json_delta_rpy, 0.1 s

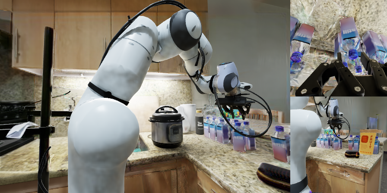R 804 -54 224, 51 -2 -86, 4 100 0, 46. Camera -77 -273 334, 61 79 3, 79 -61 -2

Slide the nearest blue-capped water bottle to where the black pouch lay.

{"arm": {"position": {"x": 0.8, "y": 1.0, "z": 0.3}}}
